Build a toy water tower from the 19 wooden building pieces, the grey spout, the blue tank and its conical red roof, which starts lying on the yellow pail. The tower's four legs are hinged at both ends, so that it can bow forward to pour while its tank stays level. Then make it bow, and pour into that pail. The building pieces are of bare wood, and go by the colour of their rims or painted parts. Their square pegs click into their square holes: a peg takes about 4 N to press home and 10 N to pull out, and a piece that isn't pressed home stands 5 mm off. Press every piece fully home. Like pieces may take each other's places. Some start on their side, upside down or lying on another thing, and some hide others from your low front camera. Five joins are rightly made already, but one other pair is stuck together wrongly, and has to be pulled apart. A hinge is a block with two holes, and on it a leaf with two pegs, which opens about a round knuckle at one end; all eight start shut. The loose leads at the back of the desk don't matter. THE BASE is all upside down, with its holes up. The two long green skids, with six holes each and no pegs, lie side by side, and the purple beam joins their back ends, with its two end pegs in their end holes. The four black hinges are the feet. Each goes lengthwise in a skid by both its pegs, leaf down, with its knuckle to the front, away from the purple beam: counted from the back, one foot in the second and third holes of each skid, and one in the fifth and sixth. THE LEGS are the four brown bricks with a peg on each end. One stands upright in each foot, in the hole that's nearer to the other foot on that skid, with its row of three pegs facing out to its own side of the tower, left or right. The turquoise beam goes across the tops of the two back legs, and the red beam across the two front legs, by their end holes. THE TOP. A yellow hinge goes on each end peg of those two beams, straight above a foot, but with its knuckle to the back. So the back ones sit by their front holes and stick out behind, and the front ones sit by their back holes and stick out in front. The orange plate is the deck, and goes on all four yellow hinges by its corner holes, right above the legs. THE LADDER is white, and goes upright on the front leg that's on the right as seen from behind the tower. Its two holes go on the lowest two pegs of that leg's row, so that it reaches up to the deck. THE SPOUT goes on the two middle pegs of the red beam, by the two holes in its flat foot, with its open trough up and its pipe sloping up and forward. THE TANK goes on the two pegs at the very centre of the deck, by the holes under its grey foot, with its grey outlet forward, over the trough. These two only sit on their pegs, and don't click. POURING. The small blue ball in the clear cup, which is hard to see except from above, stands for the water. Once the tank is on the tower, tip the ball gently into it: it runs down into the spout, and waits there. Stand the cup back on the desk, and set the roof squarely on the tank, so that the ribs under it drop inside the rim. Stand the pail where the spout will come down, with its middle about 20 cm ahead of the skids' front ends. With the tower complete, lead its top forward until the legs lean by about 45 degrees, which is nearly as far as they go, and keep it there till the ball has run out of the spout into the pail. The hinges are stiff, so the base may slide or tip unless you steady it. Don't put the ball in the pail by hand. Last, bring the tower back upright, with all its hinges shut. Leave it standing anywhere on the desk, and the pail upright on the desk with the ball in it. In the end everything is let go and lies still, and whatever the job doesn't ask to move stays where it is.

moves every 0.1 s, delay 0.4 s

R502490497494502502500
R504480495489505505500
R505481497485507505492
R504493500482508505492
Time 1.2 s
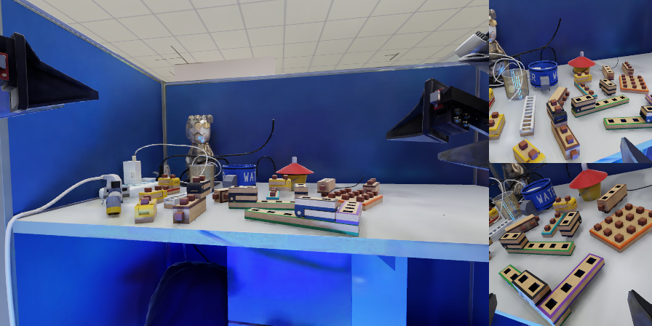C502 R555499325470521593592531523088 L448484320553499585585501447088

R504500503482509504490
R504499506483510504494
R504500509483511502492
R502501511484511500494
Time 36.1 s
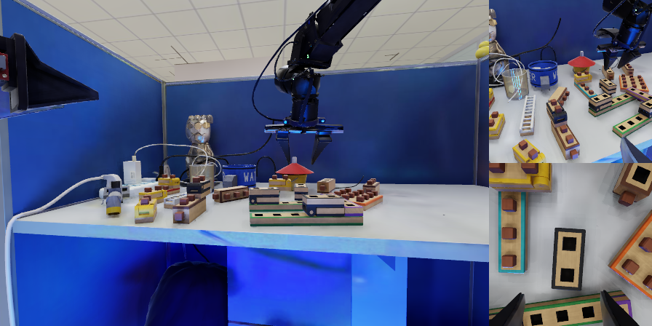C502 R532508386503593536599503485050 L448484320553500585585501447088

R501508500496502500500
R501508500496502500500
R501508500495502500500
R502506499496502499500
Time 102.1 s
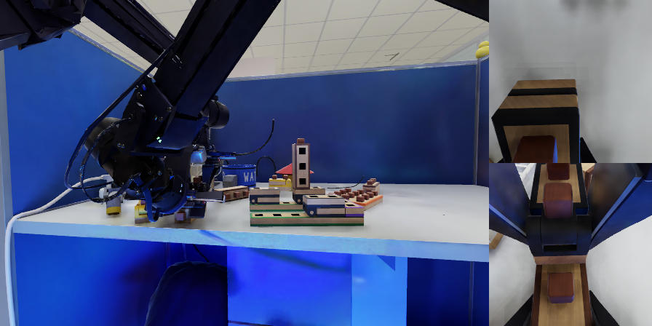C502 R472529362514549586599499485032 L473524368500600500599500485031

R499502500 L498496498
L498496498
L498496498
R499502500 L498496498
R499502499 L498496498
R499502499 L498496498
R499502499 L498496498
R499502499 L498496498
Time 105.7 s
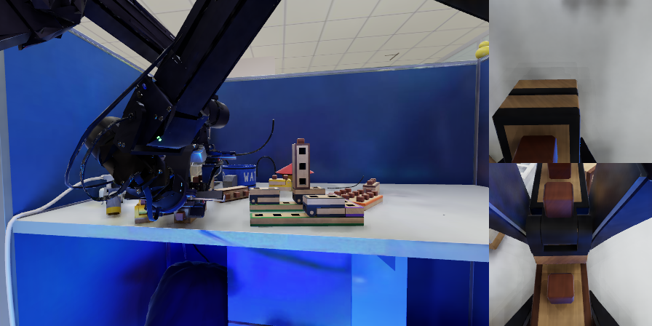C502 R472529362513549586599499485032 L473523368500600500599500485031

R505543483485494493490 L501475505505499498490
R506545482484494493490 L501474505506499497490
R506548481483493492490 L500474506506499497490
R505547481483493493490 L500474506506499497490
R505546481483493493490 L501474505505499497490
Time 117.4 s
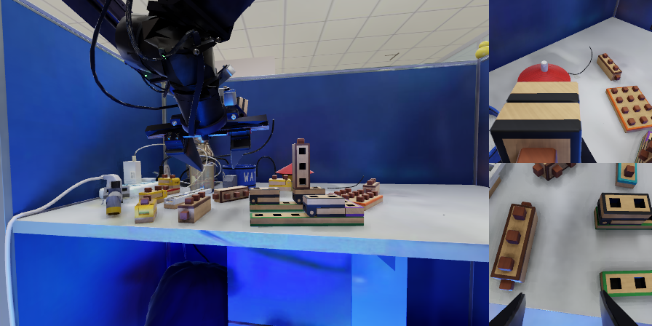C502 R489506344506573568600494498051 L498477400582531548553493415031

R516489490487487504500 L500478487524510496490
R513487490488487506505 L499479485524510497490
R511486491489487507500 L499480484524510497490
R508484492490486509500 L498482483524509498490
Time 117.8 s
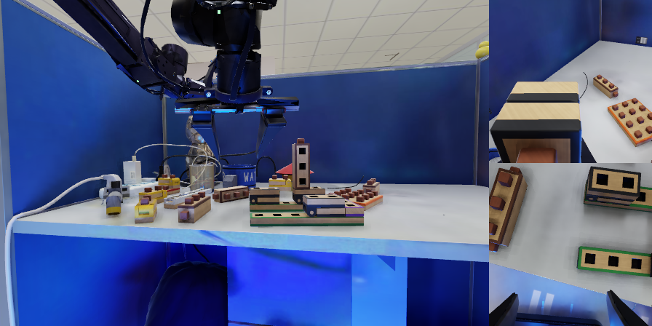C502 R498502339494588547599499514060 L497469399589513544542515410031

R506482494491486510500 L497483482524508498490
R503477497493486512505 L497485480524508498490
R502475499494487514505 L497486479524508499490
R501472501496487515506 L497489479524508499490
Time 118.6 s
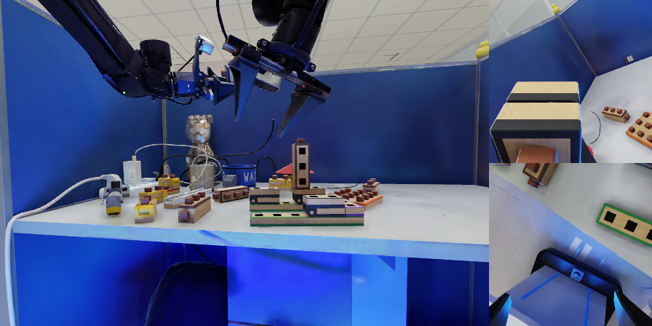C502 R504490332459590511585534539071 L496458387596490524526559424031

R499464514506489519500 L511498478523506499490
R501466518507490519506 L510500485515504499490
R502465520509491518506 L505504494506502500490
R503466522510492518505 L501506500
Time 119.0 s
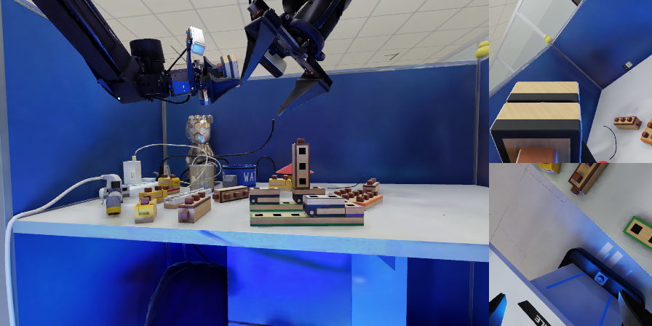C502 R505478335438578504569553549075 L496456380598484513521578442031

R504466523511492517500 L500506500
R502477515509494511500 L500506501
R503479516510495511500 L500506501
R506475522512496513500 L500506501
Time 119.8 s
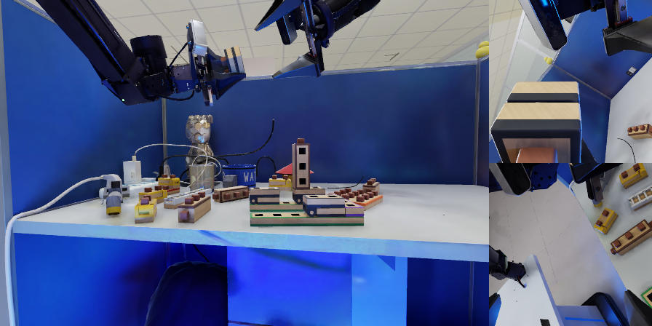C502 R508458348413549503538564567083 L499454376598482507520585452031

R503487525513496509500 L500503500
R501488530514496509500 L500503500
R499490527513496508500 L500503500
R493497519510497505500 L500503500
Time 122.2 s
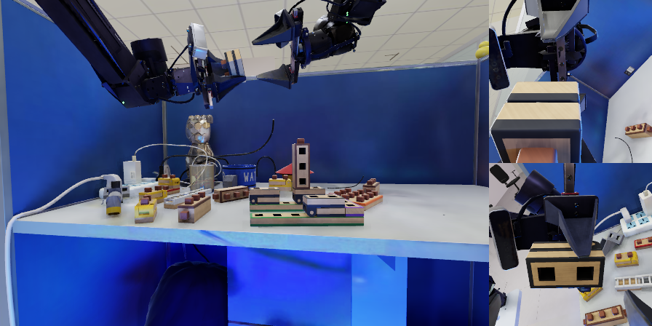C502 R504452371403523502514549586083 L499456376598482507519585451031

R499500503
R499500504
R499500504
R499500503
R499500503
R499500503
R499500503
R499499503
R499499503
R499500503
R499500503
R499499504
R499499503
R499500503
R489502504
R481504504
R479503504503501499500
R483501505503502500500
R487500505503502500500
R489498505503502499500
R490497504504502499500
R493497504504502500500
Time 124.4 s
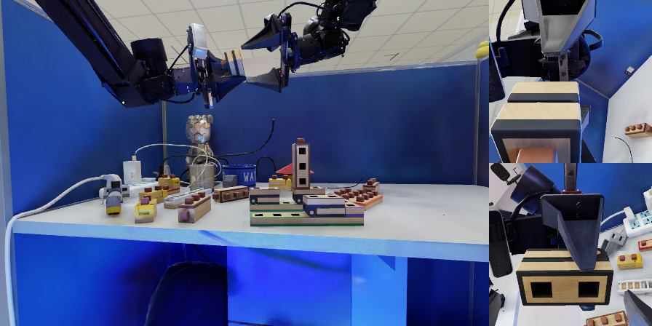C502 R497455371403523501513549586083 L499456376598482507519585451031

R493498505503502500500
R493497505503502500500
R491497504503502500500
R493498504503502499500
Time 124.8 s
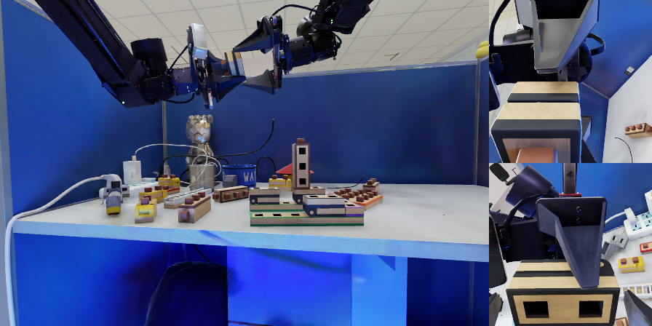C502 R494456372403523502513548586083 L499456376598482507519585451031

R496498504503502499500
R498498504503502499500
R498497505503501500467
R498497504503501500467
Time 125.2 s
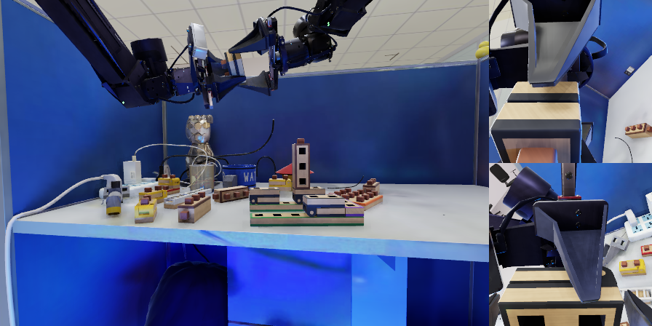C502 R492456372403523502513549586083 L499456376598482507519585451031

R498497504503501500480
R498497503503501500487
R498497503503501500487
R499497504503501500487
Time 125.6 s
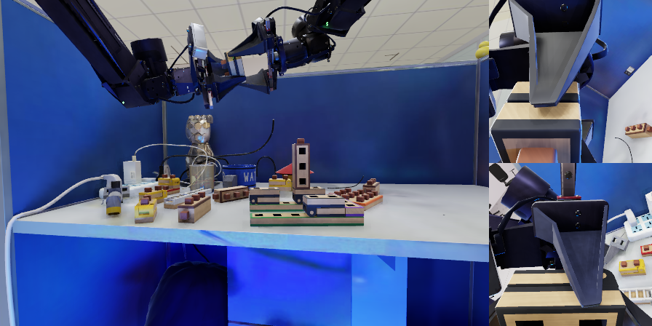C502 R492456372403523502514548586067 L499456376598482507519585451031

R499497504503501500490
R498497503503501500490
R498497503503501500490
R499497504503501500490
R499497504503501500490
R498497503503501500490
R498497503503501500490
R499497504503501500490
R499497503503501500490
R498497503503501500490
R498497503503501500490
R499497504503501500490
R499497504503501500490
R498497503503501500490
R498497503503501500490
R499497504503501500490
R499497504503501500490
R498497503503501500490
R498497503503501500490
R499497504503501500490
R499497503503501500490
R498497503503501500490
R498497503503501500490
R499497504503501500490
R499497504503501500490
R498497503503501500490 L500500501500500500515
R498497503503501500490 L500499501500500500515
R498497503503501500490 L500499500500500500511
R498497503503501500490
R499497504503501500490
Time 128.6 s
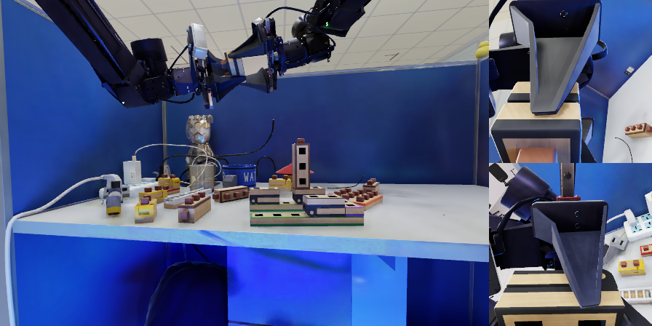C502 R492456372403523502514548586063 L499456376598482507519585451034

R499498503
R499498502
R499498502 L491501500
R500498502 L482503499
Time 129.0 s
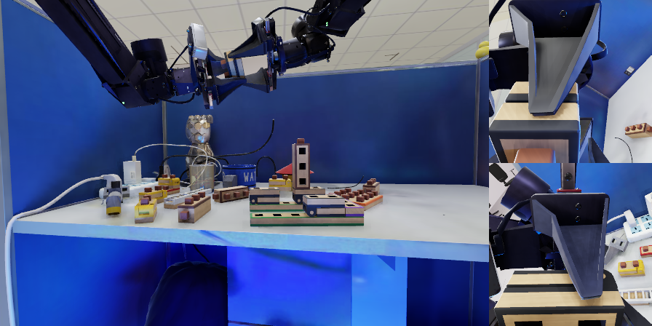C502 R491456372403523503514547587063 L499456376598482507519585451045

R500498502 L471504497
R500498502 L465502494
R500498502 L474499493
R500498502 L477488495497498499500
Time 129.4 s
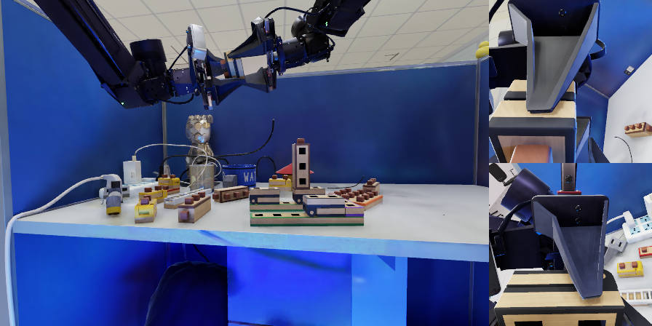C502 R491456372403523503514547587063 L496457377598482508519585451045

R500499502 L477477497492495499500
L478475499491495499500
R497499501507501496490 L478478506487492497500
R494498501513501492490 L478481509483490496500
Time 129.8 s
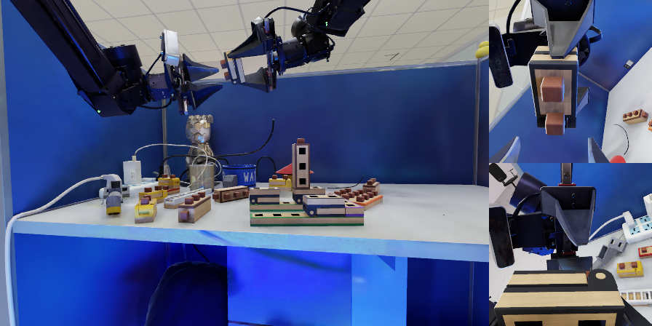C502 R491456372403523503514547587063 L484458376598482510521584450045

R493507499516500489490 L478480509482488496500
R495518499516498488490 L479482508482487496500
R497525500516498487490 L479487507481487496500
R498525500516497486490 L478490507481487496500
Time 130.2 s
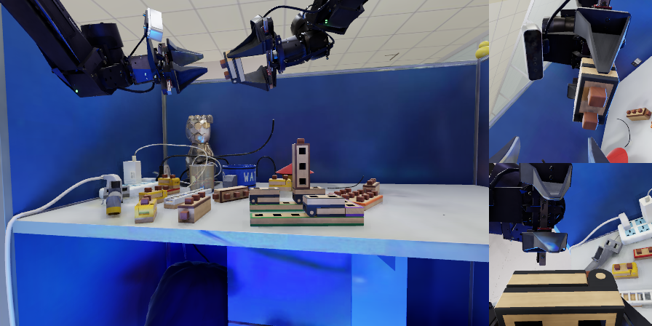C502 R490454373404527507517539590063 L475449377596482522528576442045

R498525498516495486490 L478494505482487496500
R499526497515494486490 L478496504482487496500
R501525496515493486490 L479499501482487497500
R501525495514492486490 L478502499482487497500
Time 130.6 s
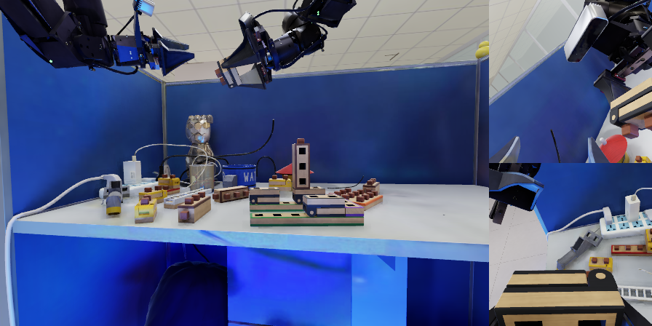C502 R489460373408538510519520596063 L468443379591484539540563433045

R502527494513491485490 L477505496483487497500
R502528493513491485490 L477507495483487497500
R502526492513490485490 L478509493483487498500
R503525492512489486490 L478512490483487498500
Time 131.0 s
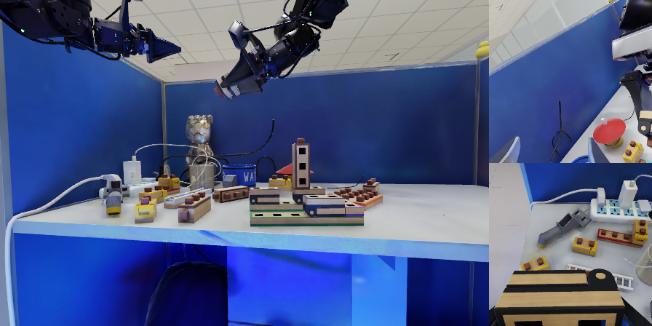C502 R488468372415551513514498599063 L460440380582491557554546430045

R504523491511488486490 L478515487483487499500
R505525491511488486490 L478517485483487499500
R506525490510487485490 L478519482483486499500
R506524490510487485490 L478521480483486499500
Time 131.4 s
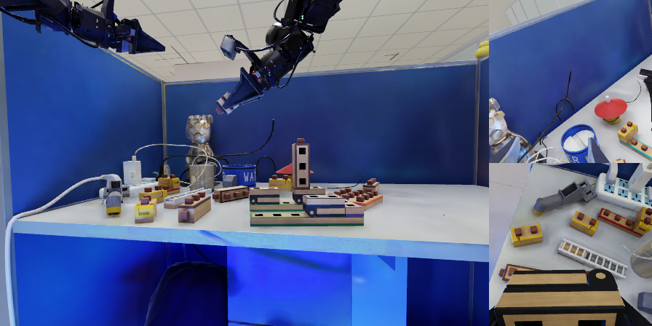C502 R489478369424563513500480598063 L451443377570502571568531433045

R507522490509487486490 L479522477483487499500
R507522489508486487490 L480524475483488500500
R506515492504490491490 L488517483489492500500
R506514492504491491490 L489517482490492500500
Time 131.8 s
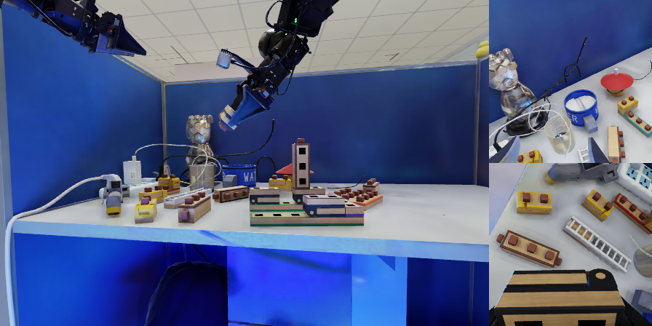C502 R490486367434574512481468593063 L442448371556518581579517442045

R506515491505489490490 L487520478489491500500
R505514491504490491490 L488517479490492500500
R506513491503490491490 L489519478489492500500
R507515491503490490490 L489522474488492500500
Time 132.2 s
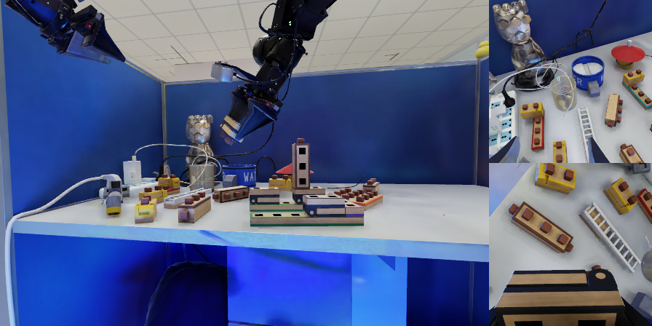C502 R492492364443581511463463585063 L435455362543533584587508452045

R507515491503490490490 L489522474489492501500
R507515491502489491490 L490523473489492501500
R508515491502489491490 L492524472490493501500
R509515490502489491490 L492525470489493501500
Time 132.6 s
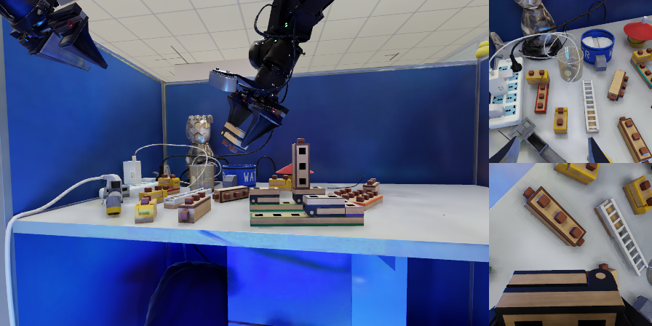C502 R494495362450586510449462577063 L430462353533544583592504461045

R506510492501492493490 L495517481493495500500
R506509492501492493490 L499518482494496500500
R507511491501491492490 L502523478494497500500
R508513490501489491490 L502527473493496500500
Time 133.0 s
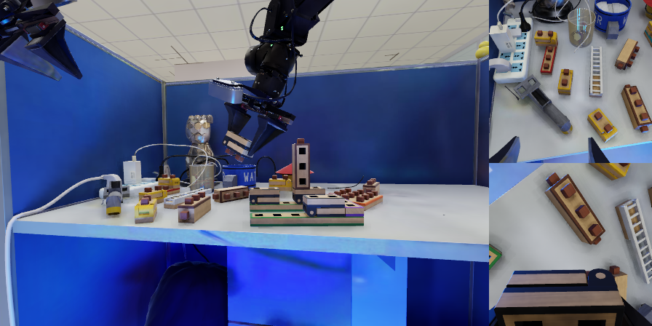C502 R496500360459591508435465567063 L426471341522557579596502472045

R507511492500492493490 L502518482496497500500
R508512491501490492490 L501507494
R511515489502486489490
R512517487502483487490
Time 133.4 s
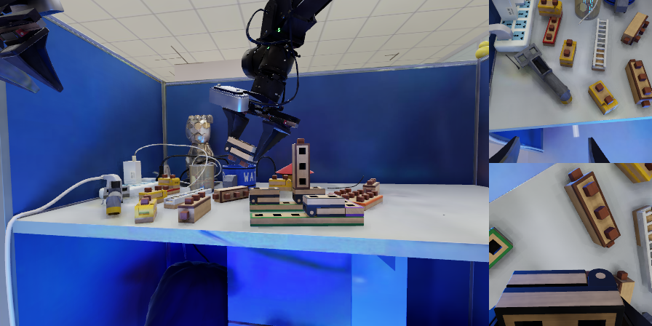C502 R498503358465593507425468558063 L425479332517563575597501477045

R513517487501482487490
R514517487500481487490
R515517487500481487490
R515518487500481487490
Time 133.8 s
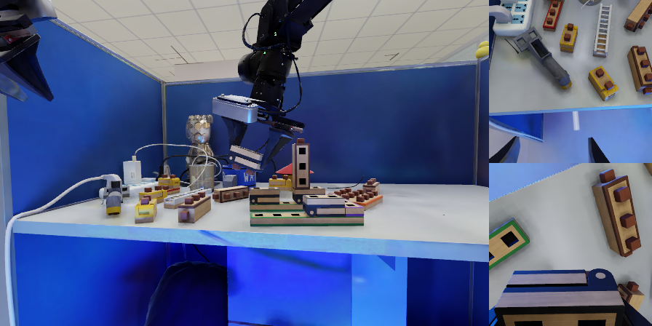C502 R500507355474596506415474545063 L425481330515565575598501479045

R514517488500482487490
R511512491499487490490
R509511492498491493490
R509511493498493494490
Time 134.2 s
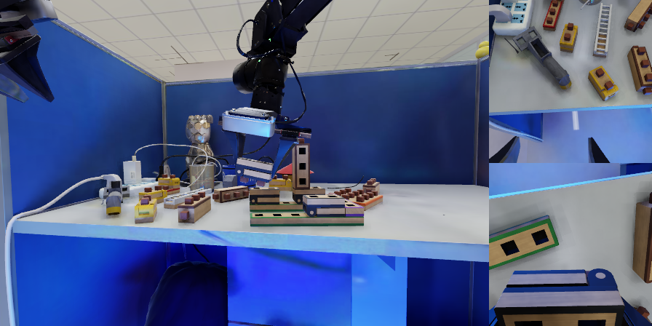C502 R504512352486599504404485524064 L425481331515565575598501479045

R508512493498494494490
R506511494499495495490
R506510495499495495490
R507510495498495495490
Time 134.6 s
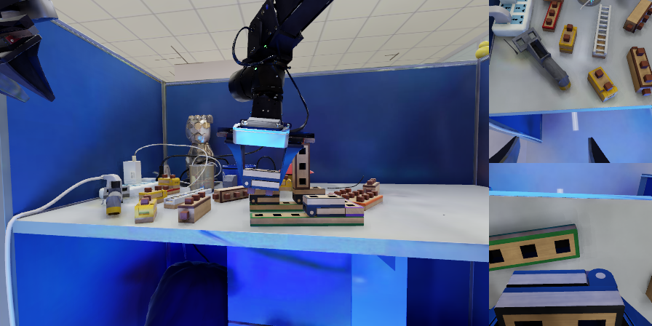C502 R506515350493600503401492512064 L425481331516564575598501479045

R507510495498495495490
R506508495498496496490
R505505496499498497490
R504503496499499497490
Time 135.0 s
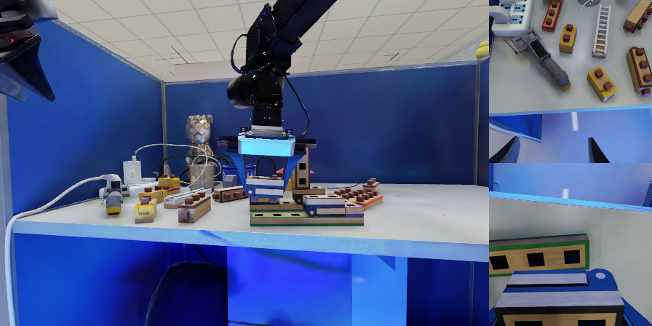C502 R508519350497600503400497505064 L425481331516564575598501478045

R504502496499499498490
R504501496
R504502496
R504501496
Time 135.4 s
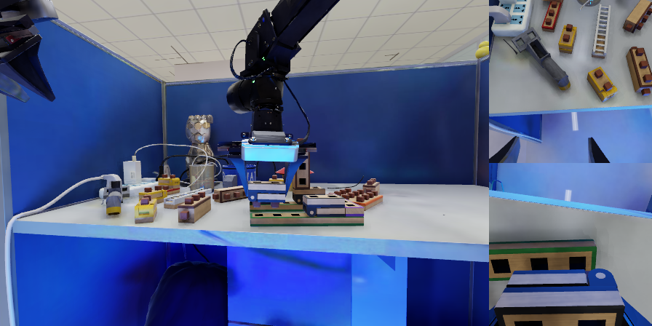C502 R508520349498600502400498503064 L425481331516564575598501478045

R504501496
R504500496
R504500496498499498490
R504500496
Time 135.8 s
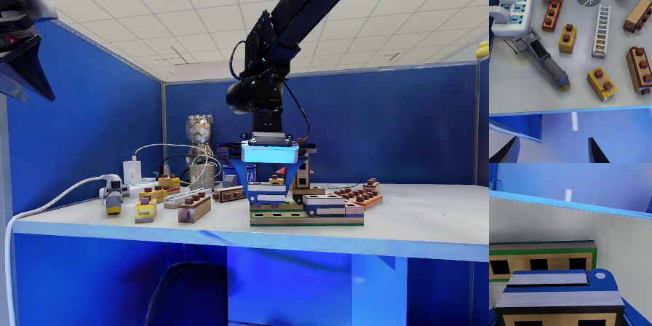C502 R508521349498600502400498502064 L425481331516564575598501478045

R503500497
R503501497
R503500497
R503500497
R503501497
R503501497
R503500497
R503500497
R503501497
R503501497
R503500497
R503500497
R503501497
R503501497
R503500497
R502500498
R501500499500500500490
R502503498499500499490
R503507497499500497490
R504507497499501497490
R505509496498501496490
R504507496498500497490
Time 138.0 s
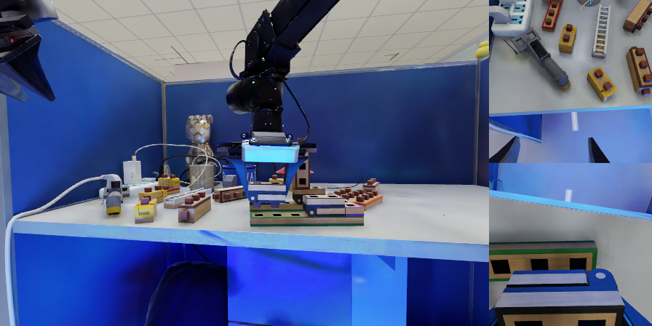C502 R508521349499600502400498502064 L425481331516564575598501478045

R504504497
R503502497
R503502497
R503502497
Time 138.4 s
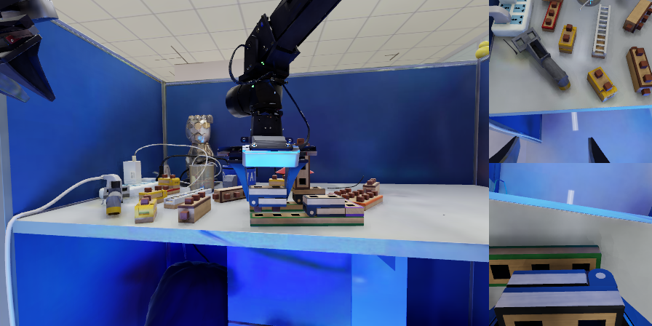C502 R509523349500600502400500502064 L425481331516564575598501478045

R503502497
R503502497
R502502498
R502502499
R502501499
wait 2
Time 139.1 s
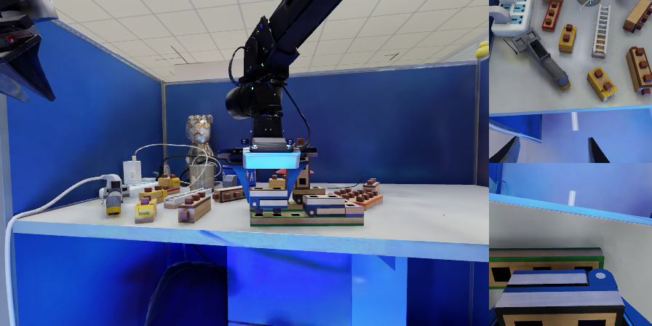C502 R509523349501600502400501502064 L425481331516564575598501478045

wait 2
R501501499501501499490
R501502499
hold
R499501500
hold
R499502500
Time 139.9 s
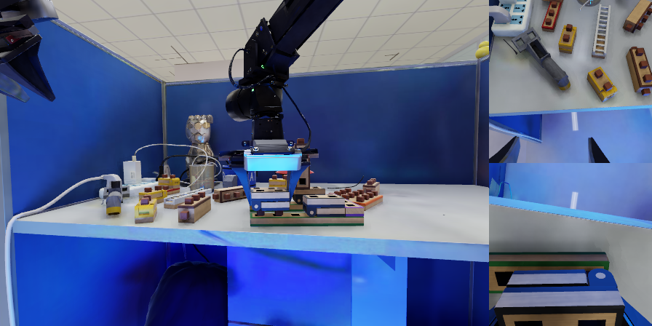C502 R510524348503600501400503502064 L425481331516564575598501478045

R499503500
R499504500
R499504500
R499503500
R499503500
R499503500
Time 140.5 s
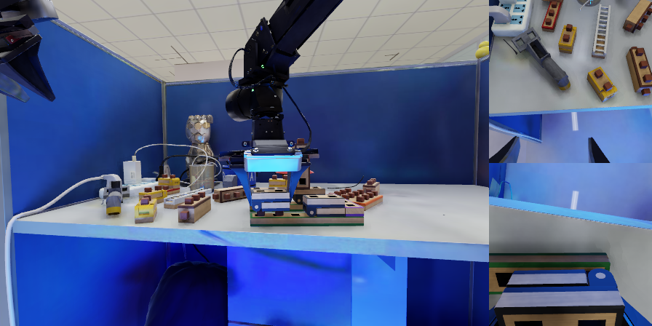C502 R510524348502600502400502502064 L425481331516564575598501478045

R499503500
R499503500
R499503500
R499503500
R499501500
R500499500
R499499501
R497498502500501501490
R497498502
R498499502
R498499501
R498498501
R498499501
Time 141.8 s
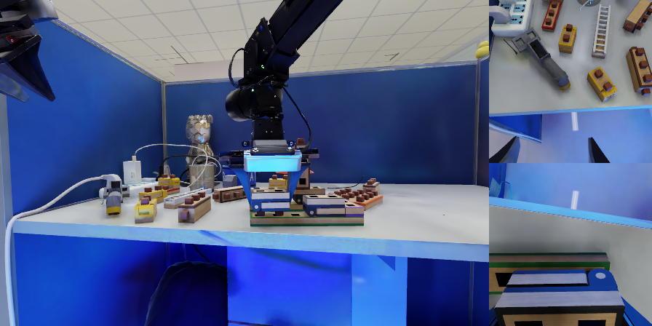C502 R510524348502600502400502502064 L425481331516564575598501478045

R498499501
R498499501
R498499501
R498499501
R498499501
R498499500
R499499500
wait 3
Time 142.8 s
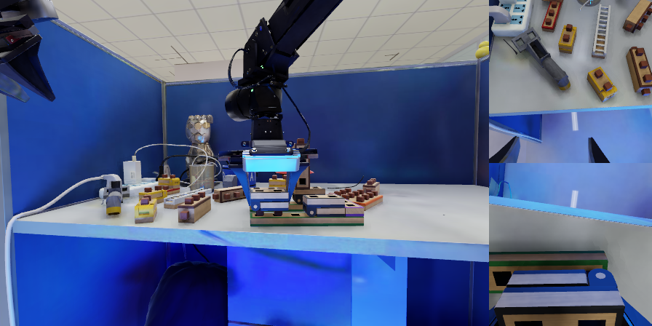C502 R509524349502600502400502503064 L425481331516564575598501478045

R499500500
R499501500
R500502501
R500502501
R500502500
R500503500
R500503500
R500502500
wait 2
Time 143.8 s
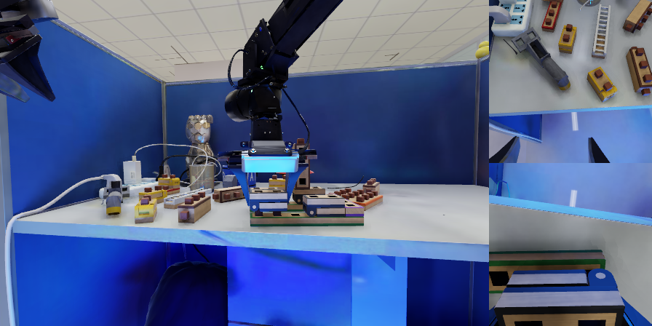C502 R509524349501600502400501503064 L425481331516564575598501478045

hold
R500503500
R501504500
R501506499
R502507498499500499490
R502508497498500499490
R503510496497500498490
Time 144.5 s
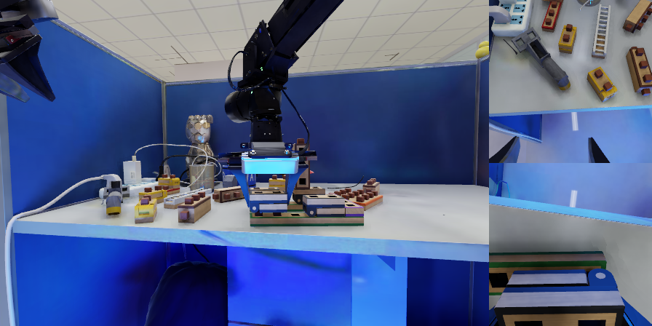C502 R509525349502600502400501503064 L425481331516564575598501478045

R503512496497500498490
R503512496497500498490
R504514495497500498490
R505516494497500498490
R505517493496500497490
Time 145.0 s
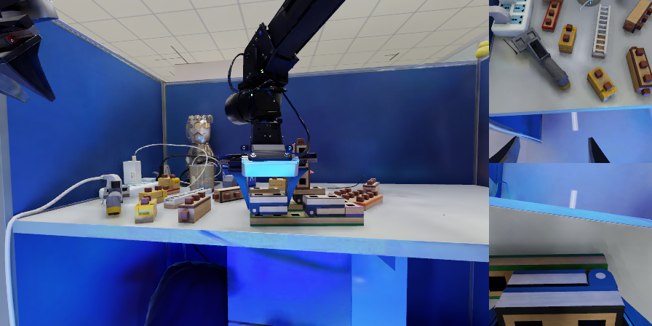C502 R509526349502600502400502503064 L425481331516564575598501478045

R506519492495500497490
R506518492495500497490
R506518492495500497490
R504513494497500498490
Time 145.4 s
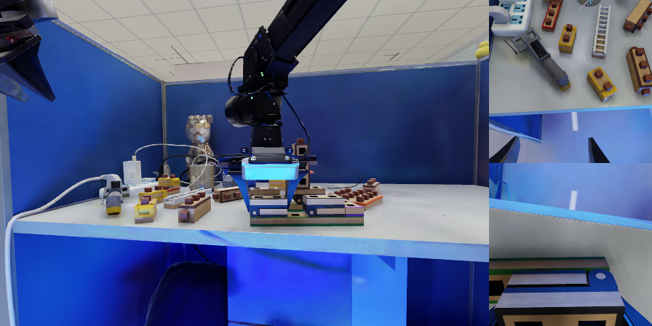C502 R509527349502600502400501503064 L425481331516564575598501478045

R502507496498500499490
R501504498499500499490
R500500500500500500490
hold
R501502499
R501502499
R501502499
R501502499
hold
R501502499
hold
R501502499500500500515
R501502499500500500515
R500501500499500500510
R499498501
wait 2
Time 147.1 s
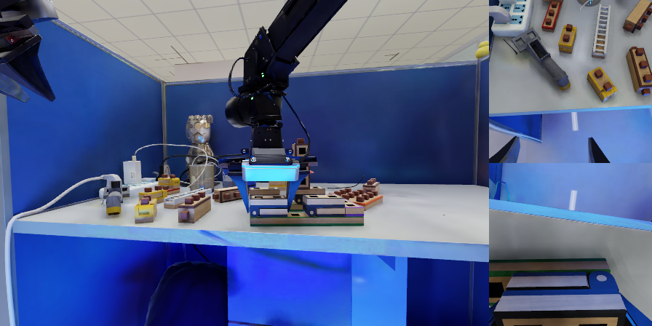C502 R509527349502600502400501503071 L425481331516564575598501478045

hold
hold
hold
hold
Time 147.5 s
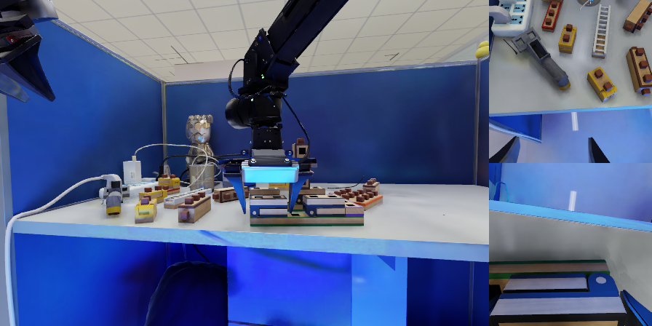C502 R509527349501600502400501503077 L425481331516564575598501478045

hold
hold
R500491500
R500481500
R500467499
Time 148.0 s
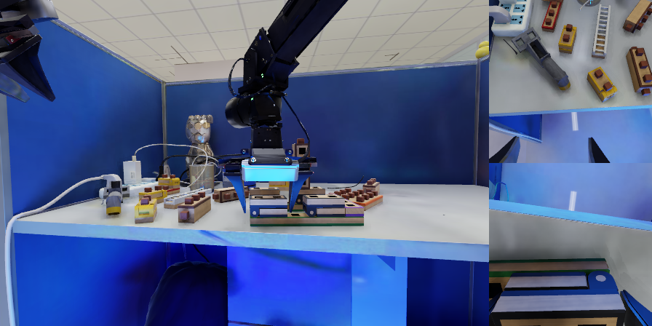C502 R509527349501600501400501503077 L425481331516564575598501478045

R501456498
R505447498503505501500
R510444497504511501500
R515452499504517502500
R519463501505520502500
